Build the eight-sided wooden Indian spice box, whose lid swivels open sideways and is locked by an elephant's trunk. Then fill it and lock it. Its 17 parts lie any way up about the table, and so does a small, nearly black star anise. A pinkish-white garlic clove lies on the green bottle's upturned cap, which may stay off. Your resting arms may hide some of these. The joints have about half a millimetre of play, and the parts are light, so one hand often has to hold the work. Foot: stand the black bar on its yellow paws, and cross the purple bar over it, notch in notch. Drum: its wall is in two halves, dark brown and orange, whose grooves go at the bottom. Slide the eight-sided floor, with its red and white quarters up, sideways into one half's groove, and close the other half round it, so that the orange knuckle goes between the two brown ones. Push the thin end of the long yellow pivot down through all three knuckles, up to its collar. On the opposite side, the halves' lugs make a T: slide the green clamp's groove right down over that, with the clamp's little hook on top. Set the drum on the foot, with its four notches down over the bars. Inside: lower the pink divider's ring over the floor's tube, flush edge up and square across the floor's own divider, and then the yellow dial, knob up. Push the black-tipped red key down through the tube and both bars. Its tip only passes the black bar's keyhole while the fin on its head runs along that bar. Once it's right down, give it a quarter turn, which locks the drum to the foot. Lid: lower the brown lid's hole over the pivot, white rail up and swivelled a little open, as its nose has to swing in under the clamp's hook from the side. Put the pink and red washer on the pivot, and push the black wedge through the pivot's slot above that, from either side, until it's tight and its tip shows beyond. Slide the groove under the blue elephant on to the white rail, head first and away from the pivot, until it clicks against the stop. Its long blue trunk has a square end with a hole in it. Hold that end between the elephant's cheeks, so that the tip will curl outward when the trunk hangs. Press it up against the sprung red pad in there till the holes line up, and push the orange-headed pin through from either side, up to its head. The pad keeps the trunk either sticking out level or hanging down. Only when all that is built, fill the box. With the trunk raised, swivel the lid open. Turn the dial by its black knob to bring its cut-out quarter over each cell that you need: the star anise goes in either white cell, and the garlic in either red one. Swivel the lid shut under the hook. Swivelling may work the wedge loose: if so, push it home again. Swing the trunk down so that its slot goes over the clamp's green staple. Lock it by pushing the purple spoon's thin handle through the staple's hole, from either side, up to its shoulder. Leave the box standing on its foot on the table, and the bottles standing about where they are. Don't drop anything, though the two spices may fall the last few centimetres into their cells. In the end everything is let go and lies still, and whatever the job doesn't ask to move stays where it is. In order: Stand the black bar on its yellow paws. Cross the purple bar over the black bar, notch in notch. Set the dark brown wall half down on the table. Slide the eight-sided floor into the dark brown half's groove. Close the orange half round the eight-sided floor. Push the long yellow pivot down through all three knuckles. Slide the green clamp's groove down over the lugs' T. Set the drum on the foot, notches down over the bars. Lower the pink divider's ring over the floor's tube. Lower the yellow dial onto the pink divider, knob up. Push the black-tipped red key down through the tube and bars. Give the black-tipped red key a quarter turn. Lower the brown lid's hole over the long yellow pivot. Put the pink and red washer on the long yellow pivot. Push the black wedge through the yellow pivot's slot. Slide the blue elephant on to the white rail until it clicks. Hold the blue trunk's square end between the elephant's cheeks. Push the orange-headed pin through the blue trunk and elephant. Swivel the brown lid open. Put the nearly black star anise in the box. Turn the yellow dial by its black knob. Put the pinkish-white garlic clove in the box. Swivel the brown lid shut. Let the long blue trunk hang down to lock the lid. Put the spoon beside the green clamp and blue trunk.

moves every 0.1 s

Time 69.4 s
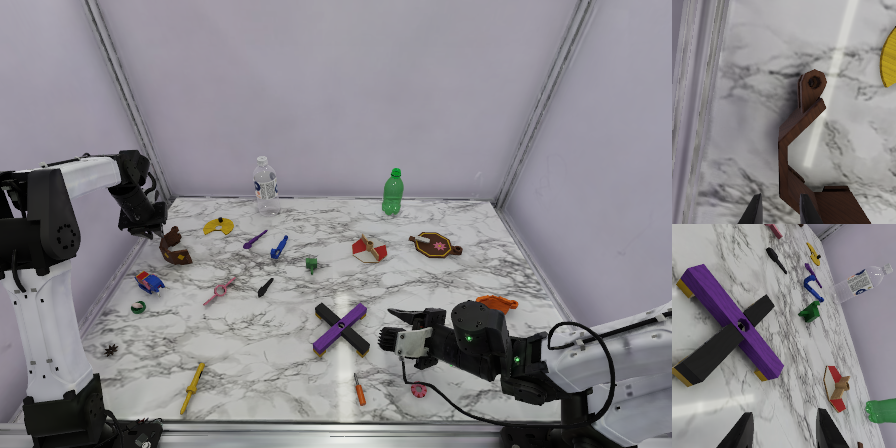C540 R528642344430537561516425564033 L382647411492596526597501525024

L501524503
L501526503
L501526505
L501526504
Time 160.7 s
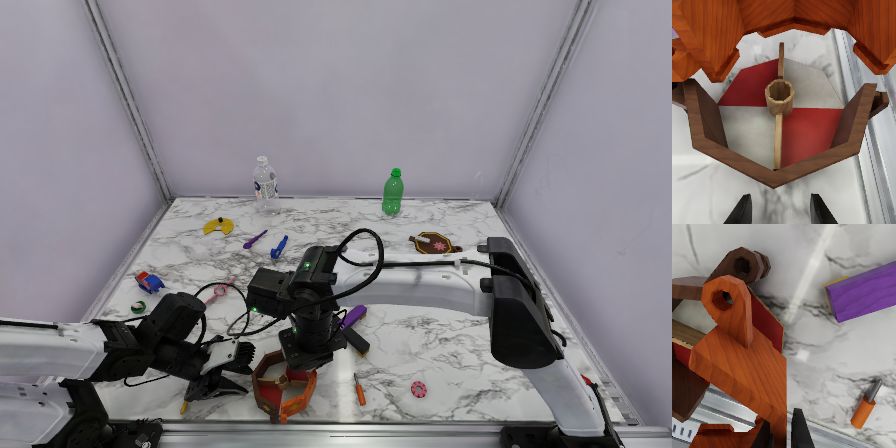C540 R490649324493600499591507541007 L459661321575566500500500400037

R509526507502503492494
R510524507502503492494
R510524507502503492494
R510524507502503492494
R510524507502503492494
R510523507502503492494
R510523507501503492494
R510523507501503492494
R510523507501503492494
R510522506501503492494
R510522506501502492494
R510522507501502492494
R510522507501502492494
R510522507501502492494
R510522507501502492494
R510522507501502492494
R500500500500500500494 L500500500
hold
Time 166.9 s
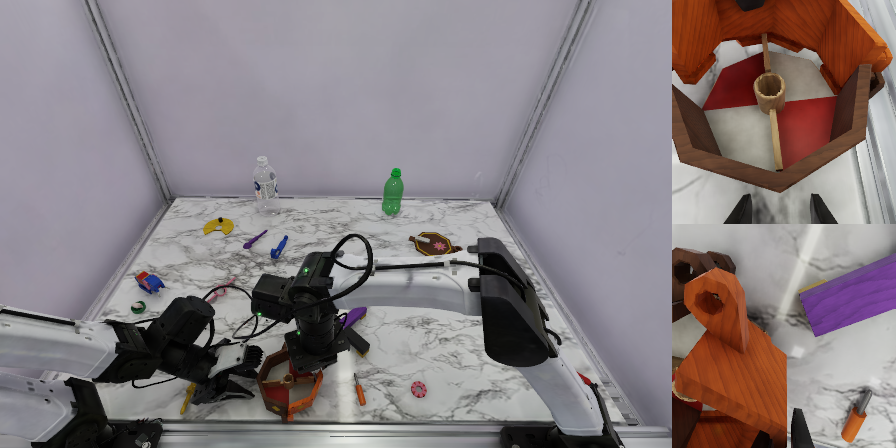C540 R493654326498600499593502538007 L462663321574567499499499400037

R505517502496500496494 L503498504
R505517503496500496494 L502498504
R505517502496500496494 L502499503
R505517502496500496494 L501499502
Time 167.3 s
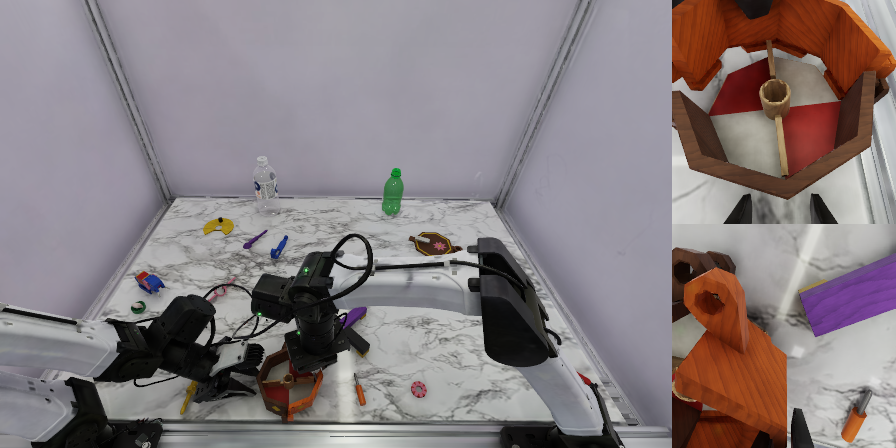C540 R493654326498600499593502538007 L463662321575567500499500400037

R505517502496500496494
R505517503496500496494
R505517503496500496494
R505517502496500496494
R505517502497500496515
R505517503497500496515
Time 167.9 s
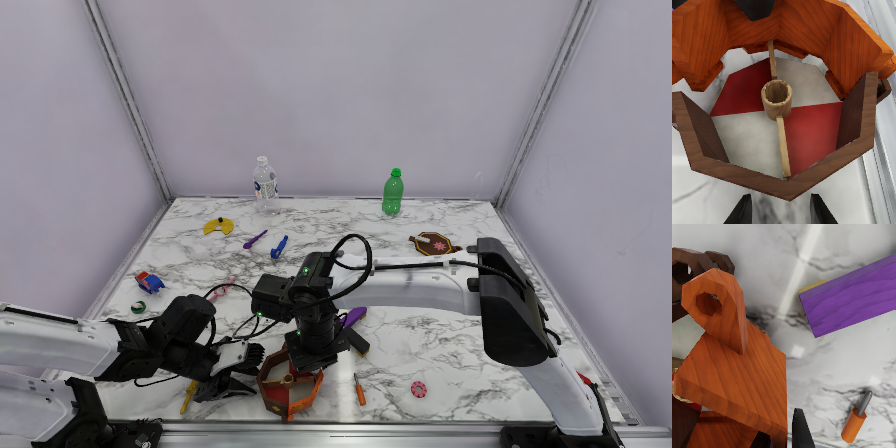C540 R493656327499600499593501538013 L463662322575567500500500400037

R505516502497500496513
R503504500
R500496499
R500496499
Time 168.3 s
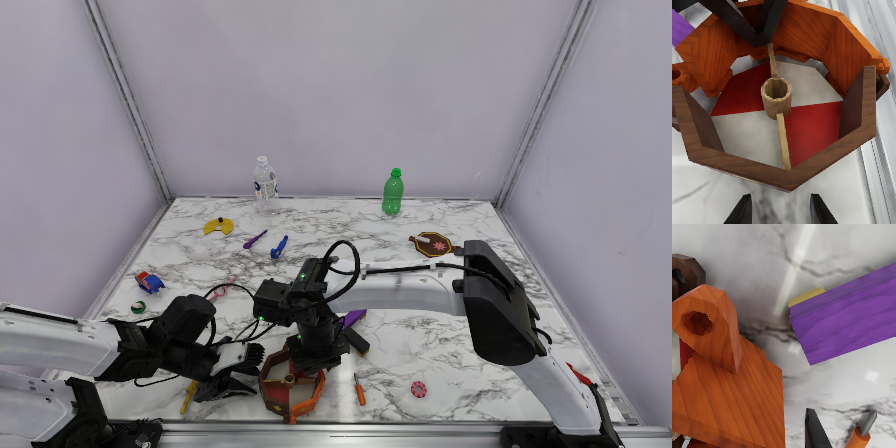C540 R494660327502600497593499537020 L463662322575567500500500400037

R500495499
R500493499
R500493499
R500493499
R500493499
R500493499
R500493499
R500493499
R499494499
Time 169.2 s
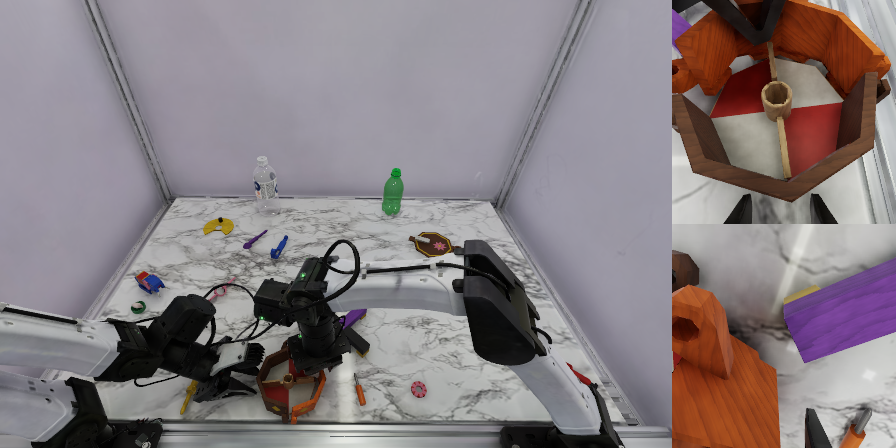C540 R495659327503600497593498538020 L463662322575567500500500400037

R497494499
R496495499
R497497499
R498498499
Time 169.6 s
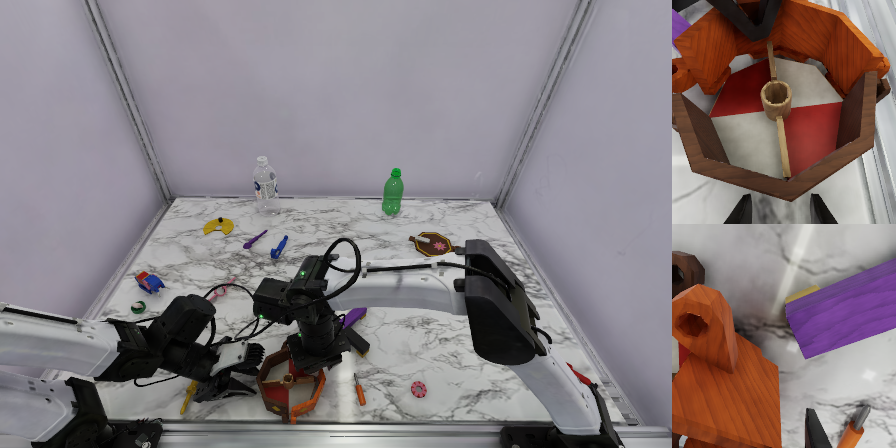C540 R494658327503600497593499538020 L463662322575567500500500400037

R498498499
R498498499
R498498499
R498498499
R498498500
R498498500
hold
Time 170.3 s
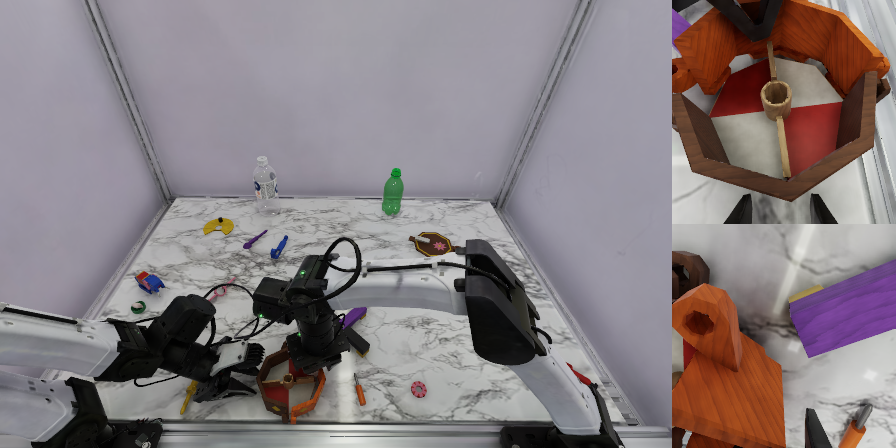C540 R494658327502600496593499538020 L463662322575567500500500400037

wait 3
R500499500
R501498500
R501498500500500500480
R500498500500500500480
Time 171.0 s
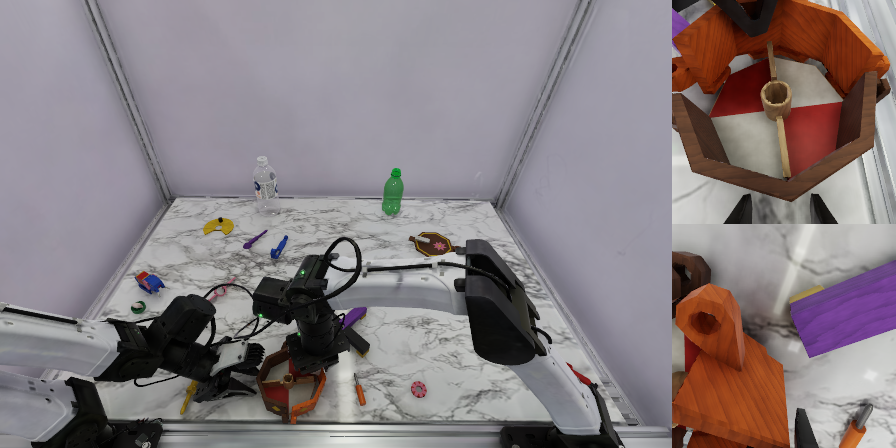C540 R494658327502600496593500538009 L463662322575567500500500400037

R500498500500500500490
R501498500500500500493
R501498500500500500493
R501498500500500500493
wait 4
R502499500
R504499500
R504499501499499499493
R505500502497497497493
R505500503496496496493
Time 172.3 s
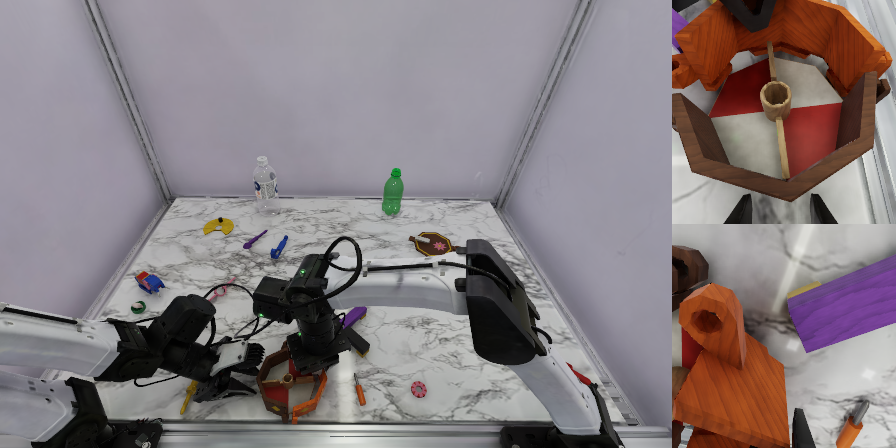C540 R494657327503600496592499539008 L463662322575567500500500400037

R503500505496496496493
R504506505496496494493
R507514503495495492493
R509518502494495490493
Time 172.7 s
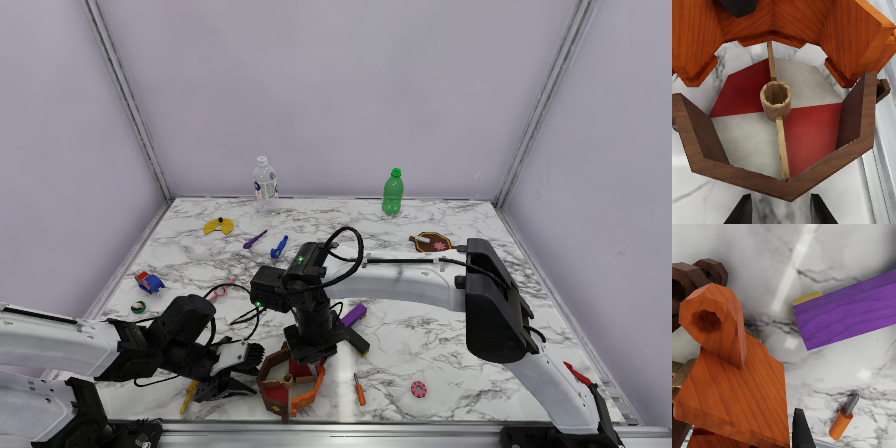C540 R494654329504600494591499543008 L463662322575567500500500400037

R508517502494495490493
R507514503494495491493
R508512503494495492493
R509512501495496493493
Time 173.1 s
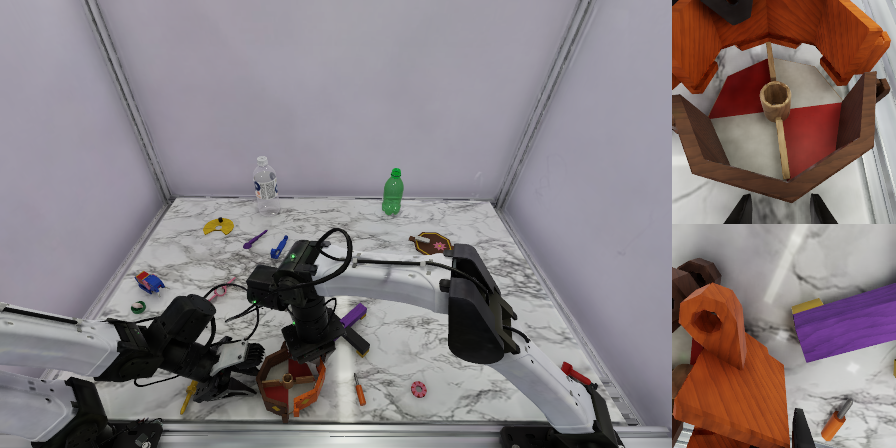C540 R493655330508599491588497547008 L463662322575567500500500400037

R509512500496498494493
R508513499497499494493
R506513500498499495493
R504513500498500496493
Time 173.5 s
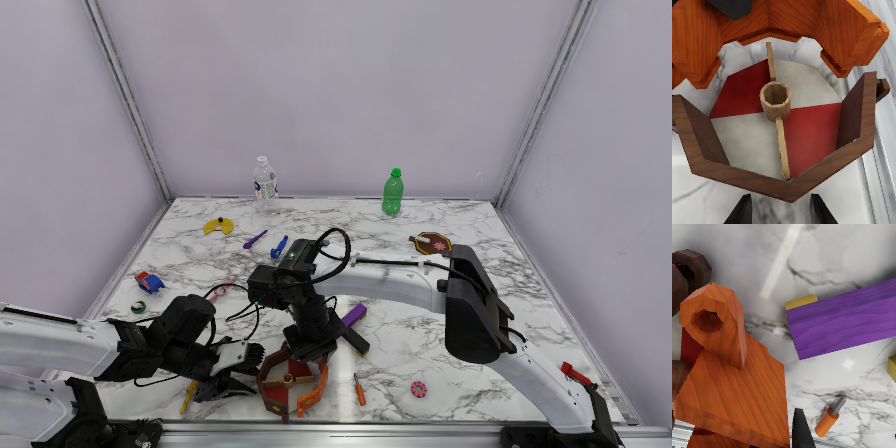C540 R495656330511599490588495548008 L463662322575567500500500400037

R504512500498500496493
R503508501
R501502501
hold
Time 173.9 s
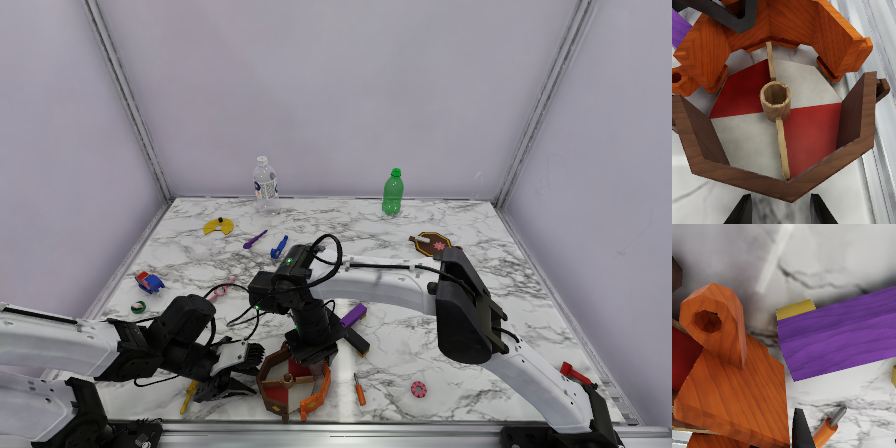C540 R496659330515598488587493548008 L463662322575567500500500400037

R499497500
hold
hold
hold
R500501499 L501500499500497500500
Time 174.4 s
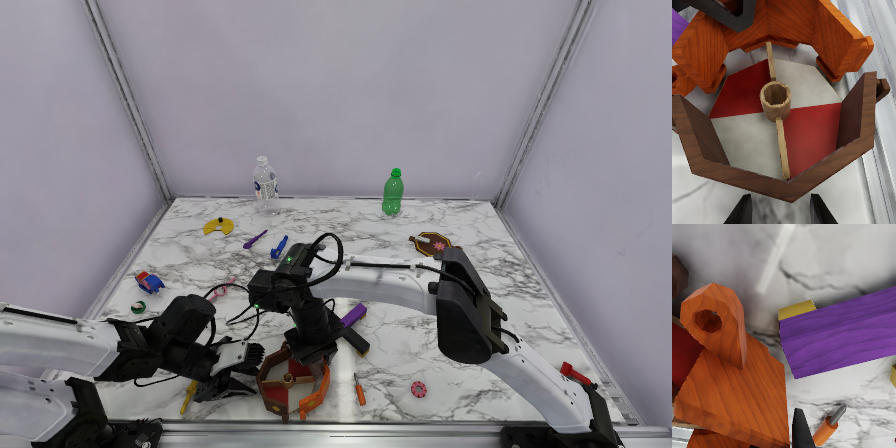C540 R495658330514598488587493548007 L463662322575567500500500400037

R500502499500499501493 L503500498500493499500
R499503499 L504500497500490499500
R499504500500499502493 L503502496500487500500
R499504500 L499506498499489501500
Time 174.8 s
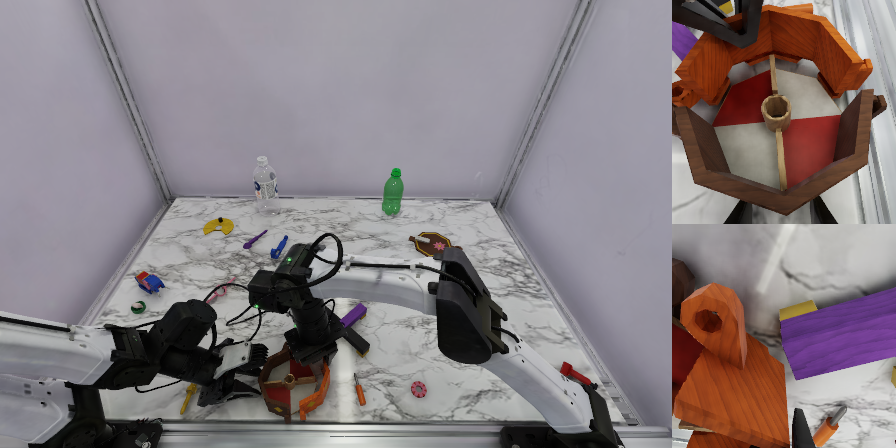C540 R495659330514598488587493548007 L466661320575566505505501400037

R499503500 L496507500499491501500
L494507502499494501500
L493508501500496501500
L494508499
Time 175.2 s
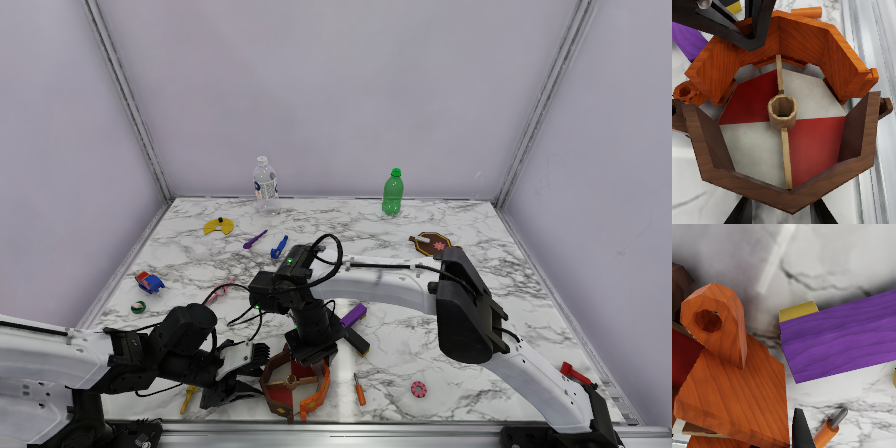C540 R496659330514598488587494548007 L466661320575566508510501401037

L494508498
L495506498
L497503500
hold
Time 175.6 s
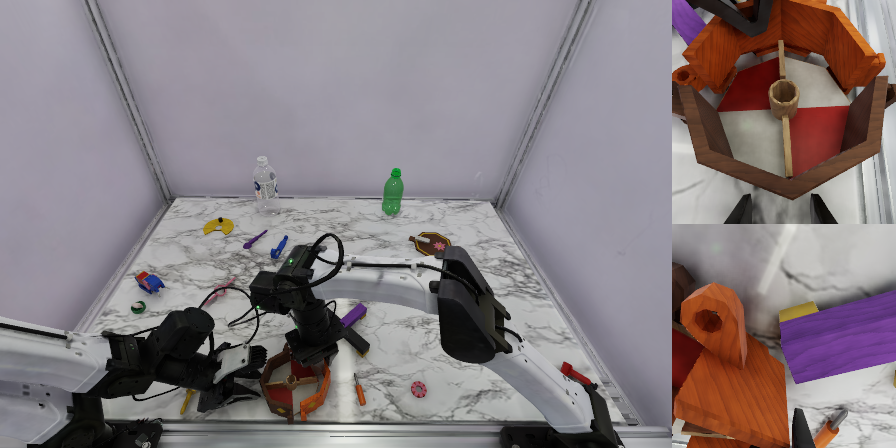C540 R496659330513598488587494549007 L465662320574566509512501401037

hold
hold
hold
R499501500500500500514
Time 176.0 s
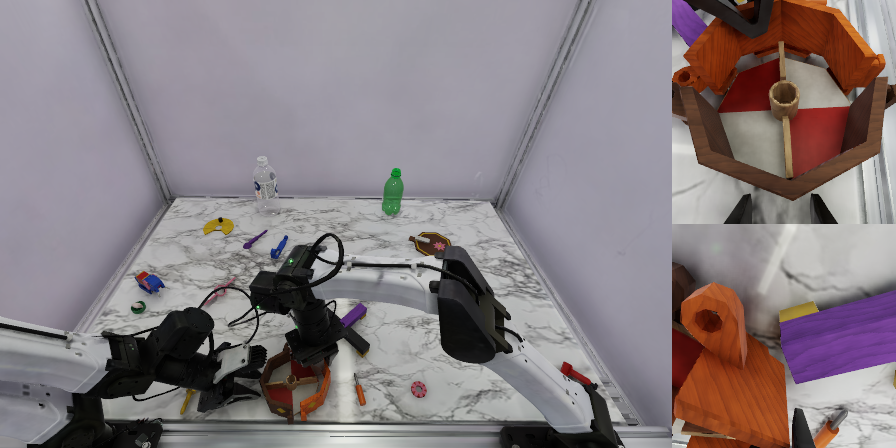C540 R496659330513598488587494549008 L465662320574566510512501401037

R499501500500499500506
R499501500500500500505
R502500500
R503500500
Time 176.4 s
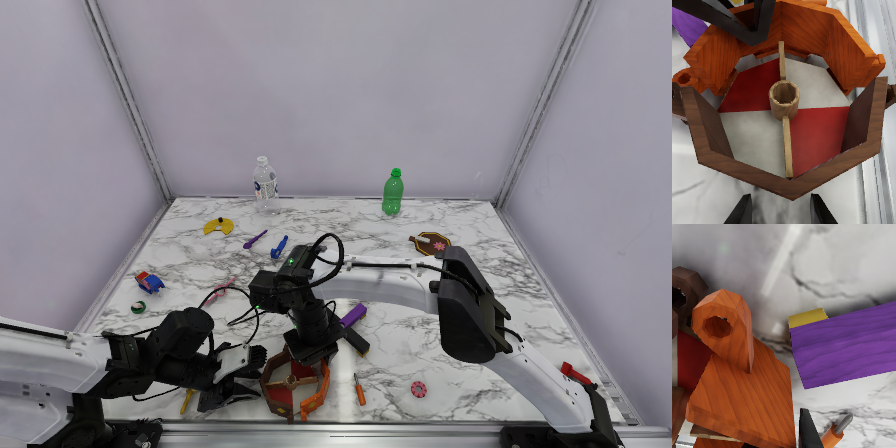C540 R495659330511599488587496549014 L465662320574566510512501401037

R503500500
R503500500
R503498499
R503496499
R502494499
R501493499
R499490500500500501504
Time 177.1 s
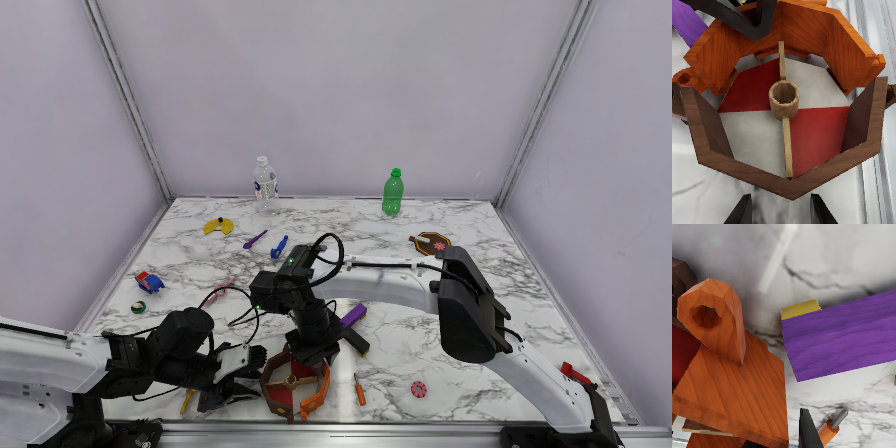C540 R496659330513598488587494549014 L465662320574566510512501401037

R497488500
R497486501501500503500
R496483502501500504500
R496482502502500504500
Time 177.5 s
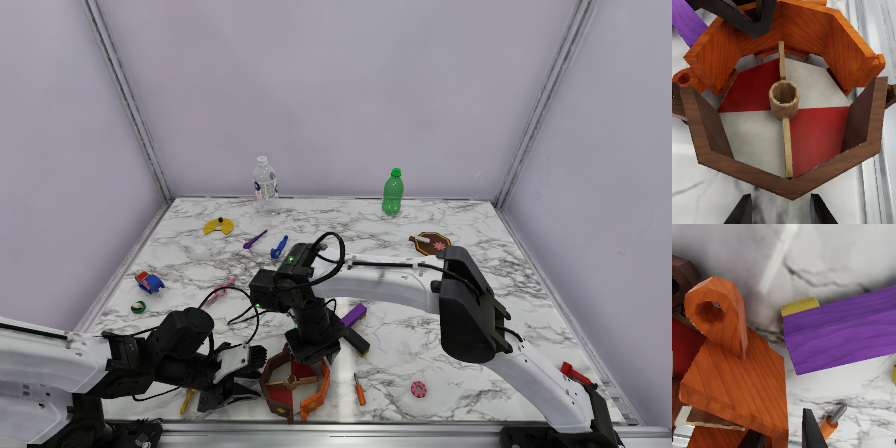C540 R496658330513598488587495549017 L465662320574566510512501401037

R496477502502500505500
R495473503503500507500
R494469503503500508500
R492454505503499515519
R491443506503497522519
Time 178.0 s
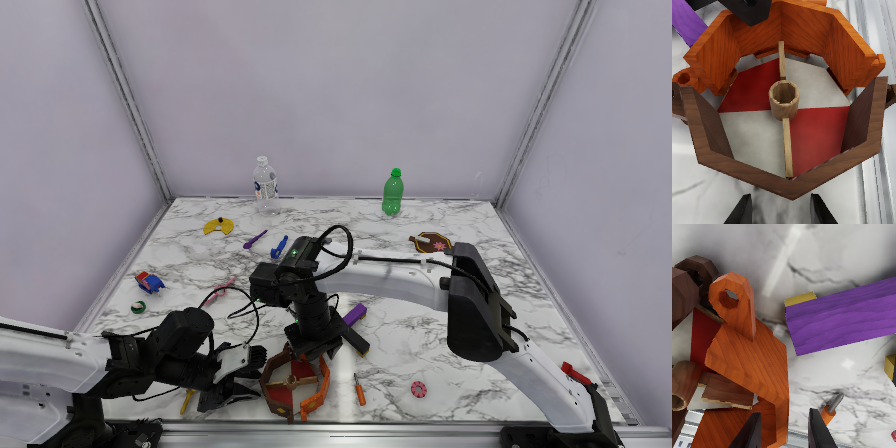C540 R495653330508599489587498550029 L465662320574566510512501401037

R493434507505496527512
R495431508506495530500
R504450513513496525500
R513473517519498519500
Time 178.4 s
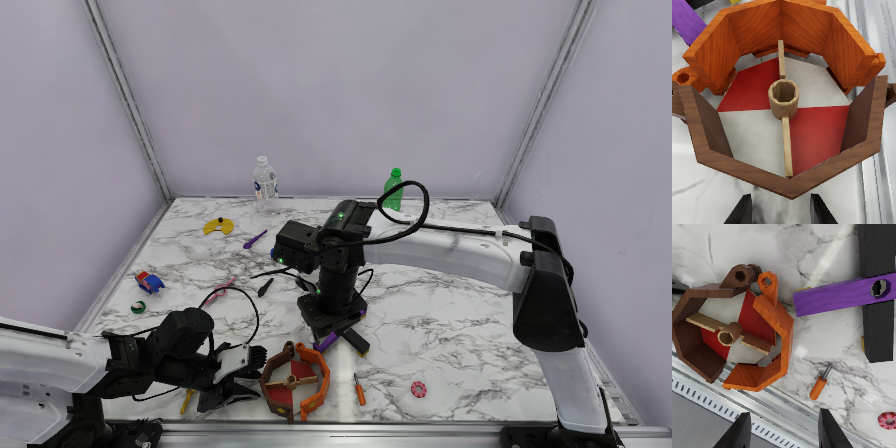C540 R498635331486599494584515552035 L464662320574566509512501401037

R518500518522496513500
R515513520524494512500
R504517518524489516500
R496515514523484519500
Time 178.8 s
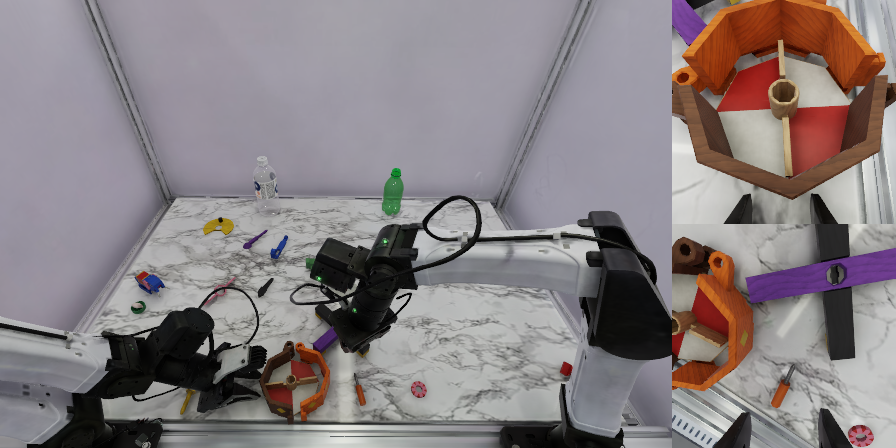C540 R510642331482598506580511559035 L464662320574566509512501401037

R488508510521480522500
R482502507519477523500
R480498505518476524500
R480497501517476524500
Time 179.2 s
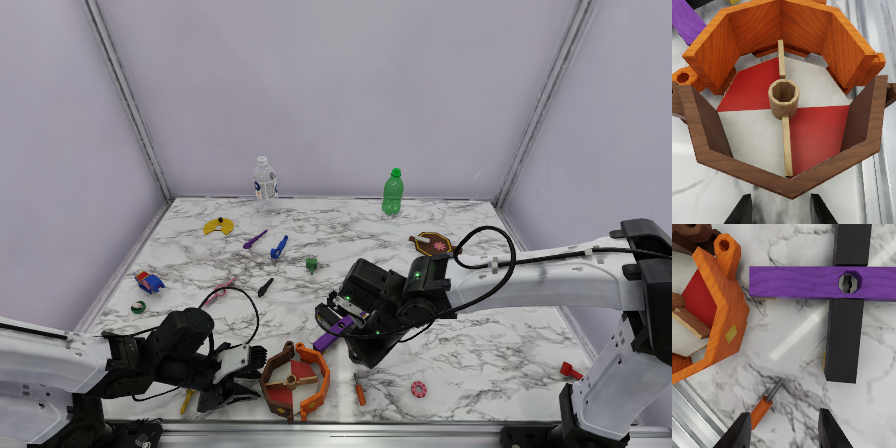C540 R512649331467593513565512575035 L464662320574566509512501401037

R481496497516475523500
R482494495516475523500
R483491493516475524500
R485491491517475524500
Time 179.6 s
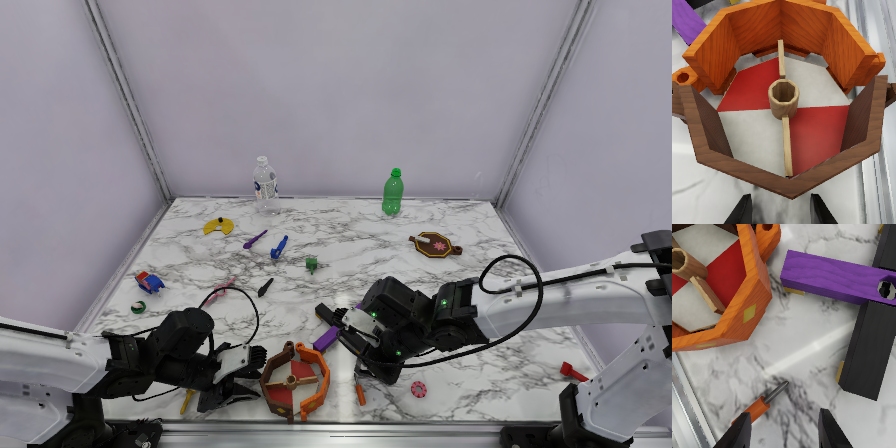C540 R514653327451586513544512589035 L464662320574566509512501401037

R486489491517475524500
R485488491518476524500
R479491493517479523500
R473494495516482521500
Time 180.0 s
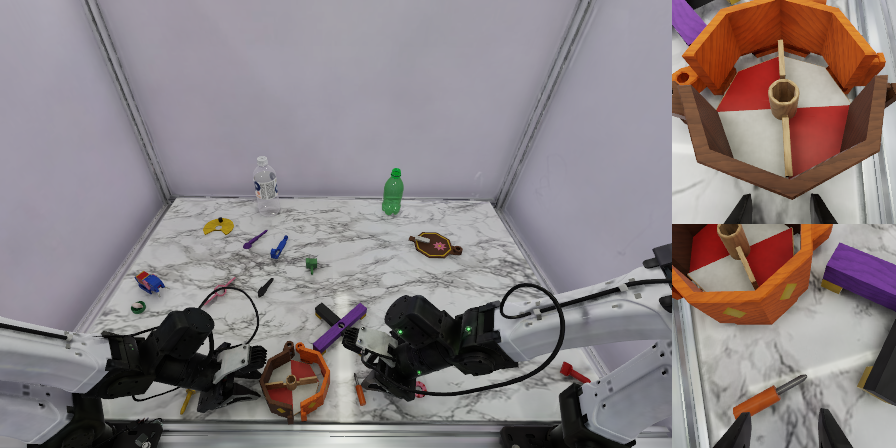C540 R515656323438578511524506597035 L464662320574566509512501401037

R467495500512487518500
R466497502509491514500
R472495502506494511500
R475494501505496510500
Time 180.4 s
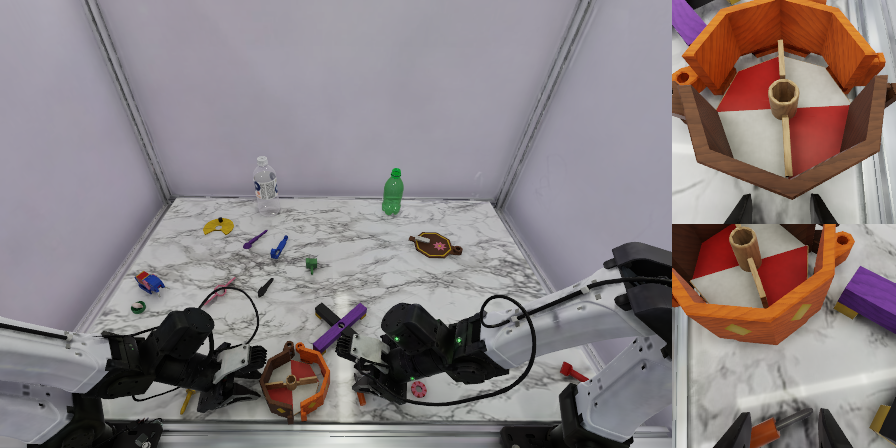C540 R511660324433573511517502599035 L464662320574566509512501401037

R475493501504497510500
R477493501503497509500
R478494501503498508500
R477491502503498508500
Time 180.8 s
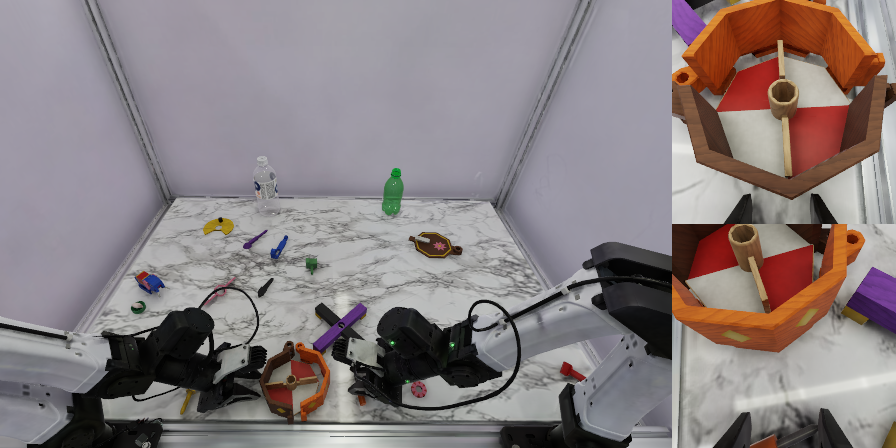C540 R509662323432573510516501599035 L464662320574566509512501401037

R476490502503498508500
R475490503503499508500
R475489504503499508500
R476489504503499508500
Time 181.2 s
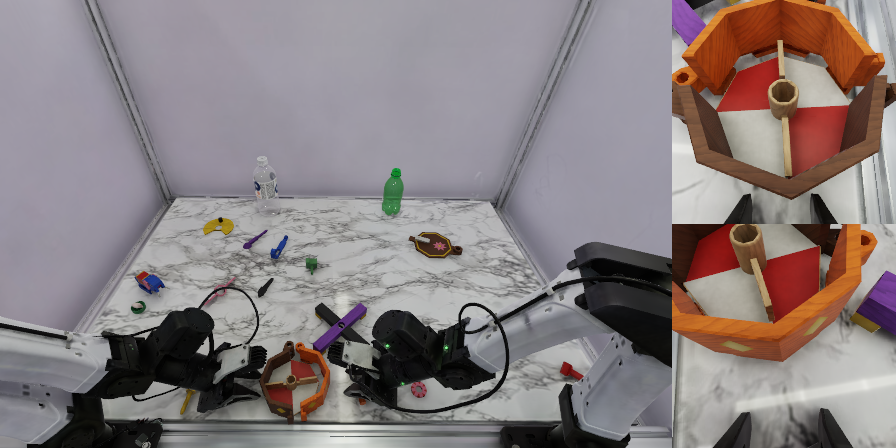C540 R507664323432572510515501599035 L464662320574566509512501401037

R479488504503499508500
R481487504503499508500
R483486503503499507500
R483486503503499507500
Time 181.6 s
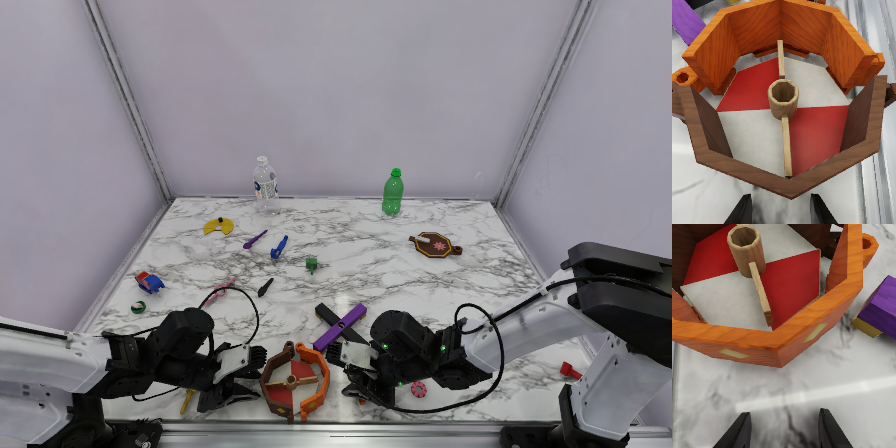C540 R506664323431572510515501599035 L464662320574566509512501401037

R483486503503499507500
R483486503503499507500
R484487503503500507500
R488489502502500506500
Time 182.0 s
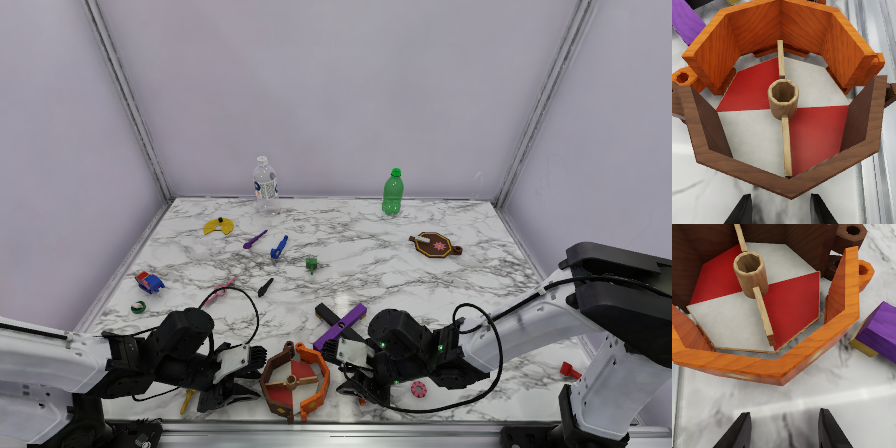C540 R503662324428569510514500599035 L464662320574566509512501401037

R494494502501500503500
R498498501
hold
hold
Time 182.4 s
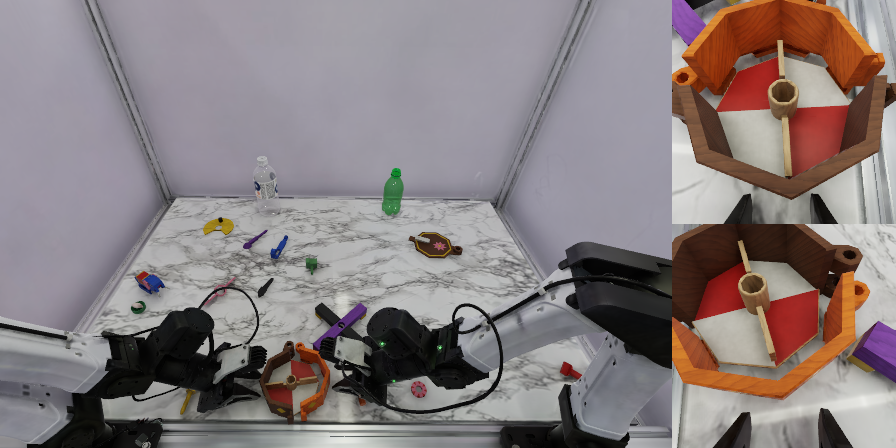C540 R502660324427567511514500599035 L464662320574566509512501401037

R502502501
R502501501
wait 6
R500502500 L501500500
R499502501 L502500499500499500500
R498502501 L503500499500498500500
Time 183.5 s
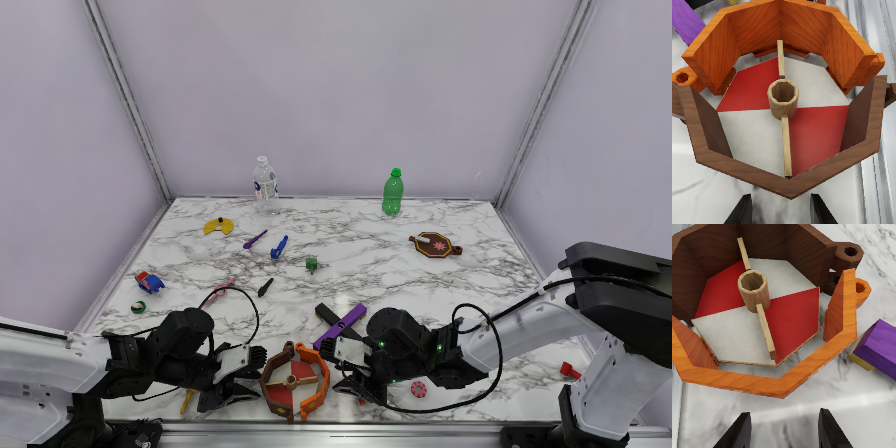C540 R502661324427567510514500599035 L465662320574566509511501401037

R498503501 L503500499500497500500
R498503501 L503500501500496500500
R497503501500500501500 L503500503500494500500
R496502501 L503499505501494500500
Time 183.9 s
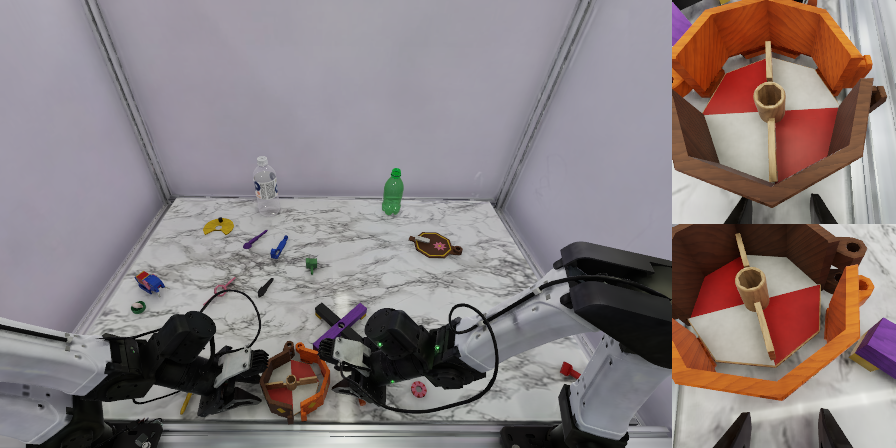C540 R501662324428568510514500599035 L465662318574567508511500401037

R496502501 L504499505501494500500
R495500502501499502500 L503499506501494500500
R494499502501499503500 L502499506501495499500
R491497502501496503500 L502499507502495499500
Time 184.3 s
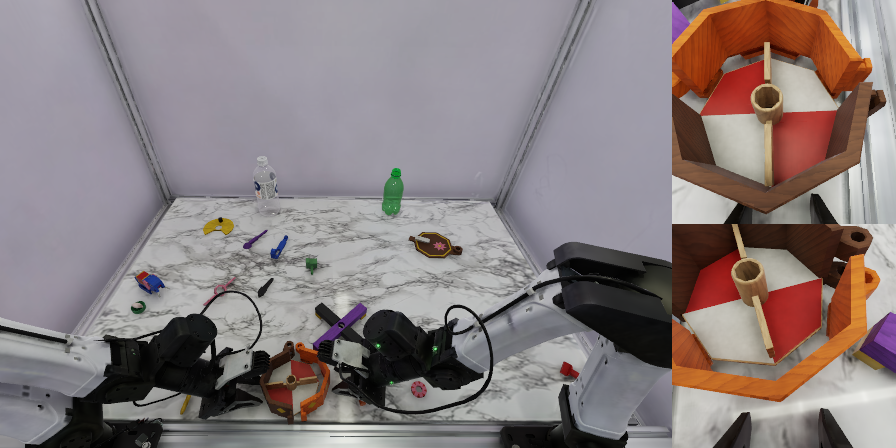C540 R501663324428569510514500599035 L466662318574567509513500401037

R489497502501493503500 L501499507502496499500
R488496501501494503500 L501499506502496500500
R489497501500495503500 L501500506501496500500
R492499499500497502500 L501500505501497500500
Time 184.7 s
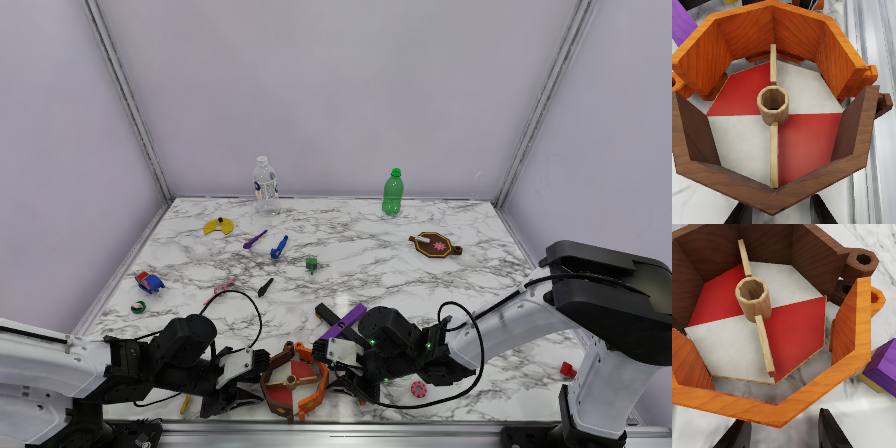C540 R498663324427568508510500600035 L466662319574567511515500401037

R492499499 L501499504
R492499499 L501499502
R491498498 L501498501
R491499498
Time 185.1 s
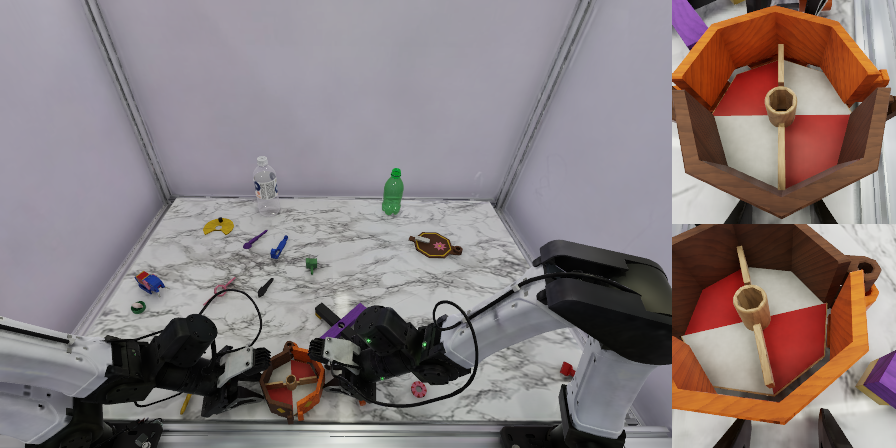C540 R496663325426567507510500600035 L466663319573567513516501401037

R491499498
R493499497
R495499497
R497500498
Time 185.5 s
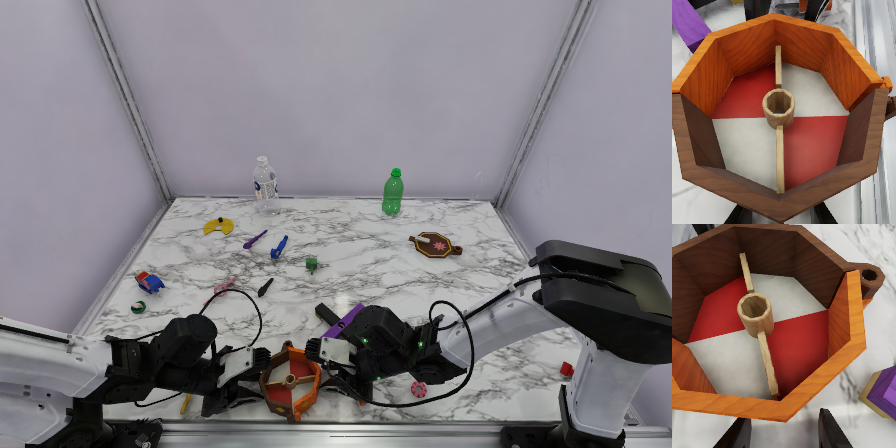C540 R495662325426567507509499600035 L466662319573567513516501401037

R498500499
R498500499
R498500498
R498500499
R498500499
hold
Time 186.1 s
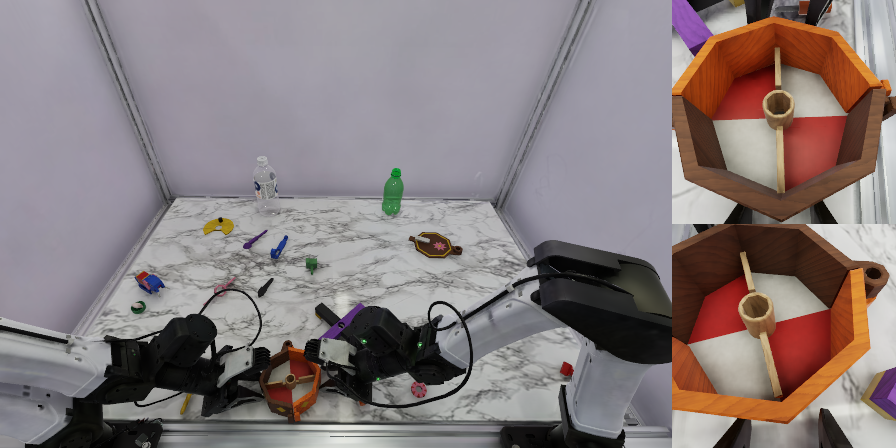C540 R495663324426567507509500600035 L466662319574566513516501401037

R499498499
R499498499
R499498499
R499498500
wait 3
R501499501500498501500
R503500502500496500500
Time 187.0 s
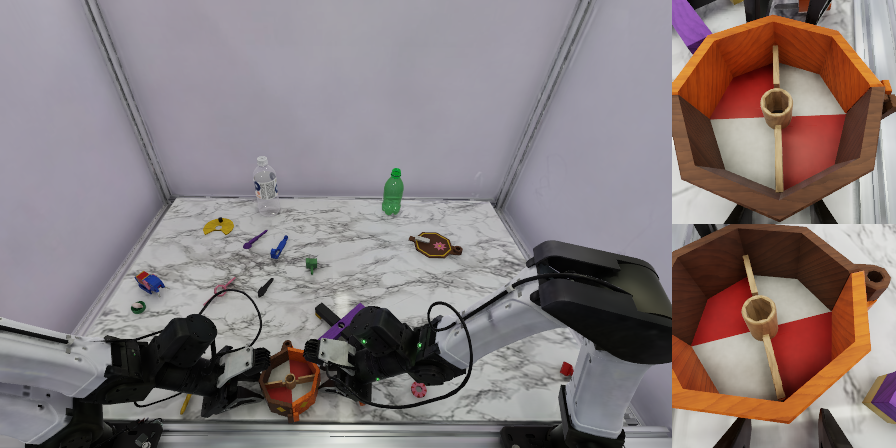C540 R494662324426566506508500600035 L466662319573567513516501401037

R501500502500496500500
R499500501
R497501502
R496501502
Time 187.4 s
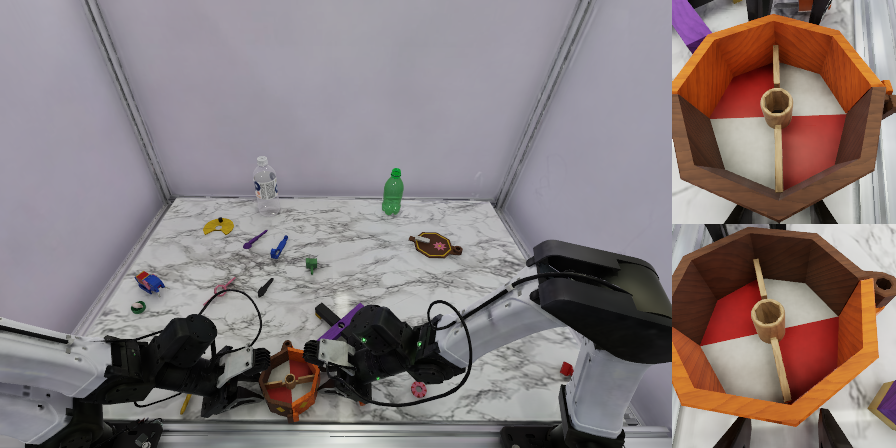C540 R494662323425566504505500600036 L466663319573567513516501401037

R496501502
R497501502
R497500503
R497500503
R497500503
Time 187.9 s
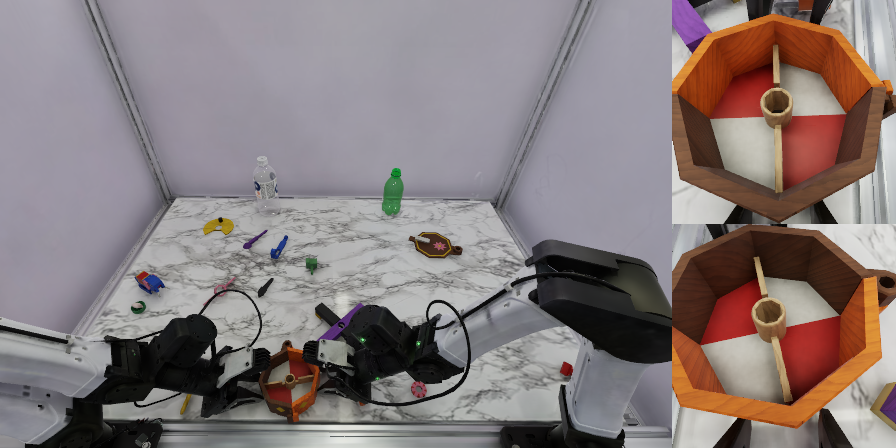C540 R494662323425566503504500600036 L466663319573567513516501401037

R497500503
R497500503
R497499503
R497498503
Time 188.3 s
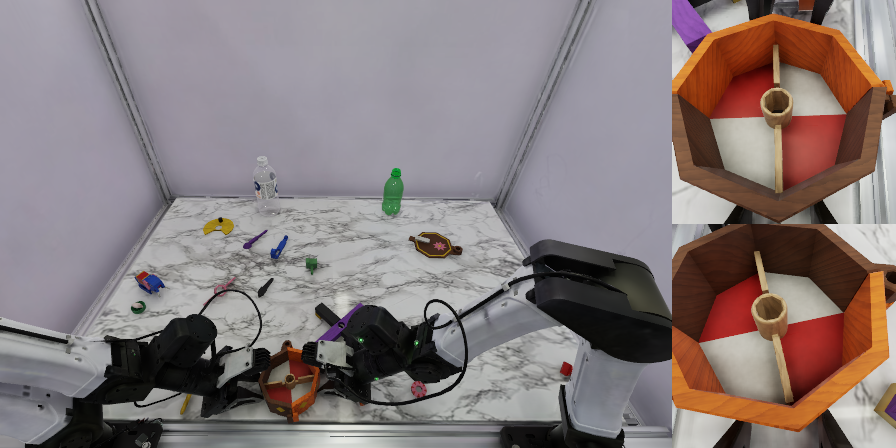C540 R494663323426568502504501600036 L466663319573567513516501401037

R497497503
R497497503
R498497503
R497497502
R504492503 L495494500
R510487503 L489488499
R516482502 L483484497
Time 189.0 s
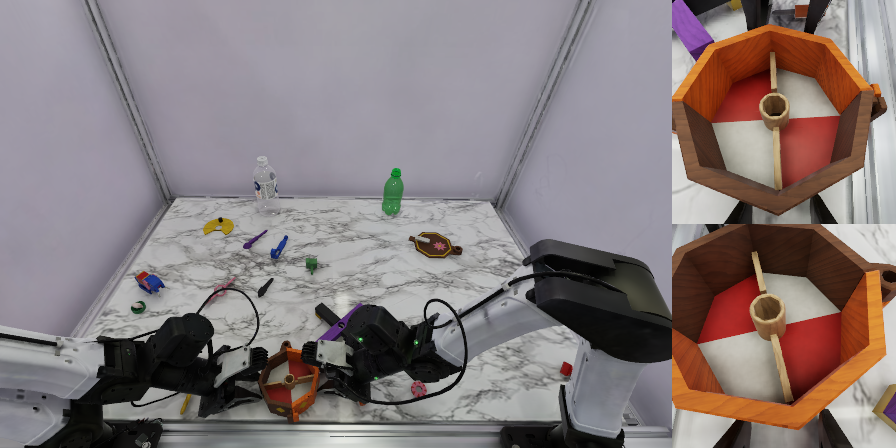C540 R494662324426567503504500600036 L465659319575565513516501401037

R523478502 L478485497
R523485499 L480498496498499505500
R524500494498501496500 L483510495496499508500
R524515491497500493500 L487516496496499509500
